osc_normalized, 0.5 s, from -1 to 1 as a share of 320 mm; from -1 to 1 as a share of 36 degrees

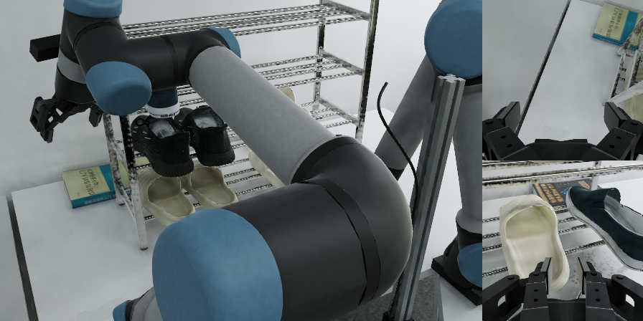R 361 -67 154, 81 -31 -49, -34 -94 3, 27. L 311 493 401, 46 18 -87, 36 -93 0, 85. Camera -544 555 787, 79 -37 -49, -42 -91 0

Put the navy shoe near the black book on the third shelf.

[0.090, -0.164, 0.022, -0.020, 0.385, 0.214, 0.36, 0.000, 0.000, 0.000, 0.000, 0.000, 0.000, -1.00]
